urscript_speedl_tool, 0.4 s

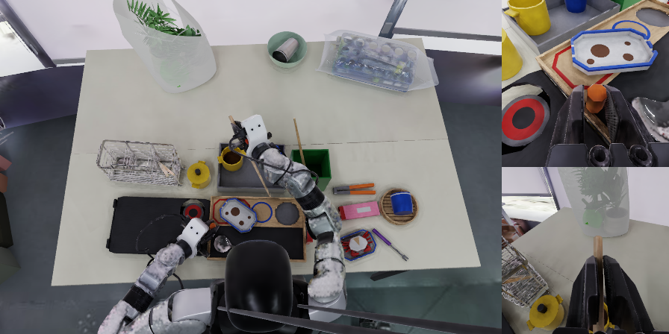R -37 876 462, -55 29 78, 83 10 55, 5. L -99 1041 240, 59 50 64, 73 0 -68, 16. Camera 1103, 0 93 37, 100 0 0

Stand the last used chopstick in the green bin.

speedl(in_tool([0.139, 0.160, -0.046, -0.24, 0.66, -0.12]), a=5) # right
rq_move(255) # right
speedl(in_tool([0.000, 0.000, 0.000, 0.00, 0.00, 0.00]), a=5) # left
rq_move(222) # left
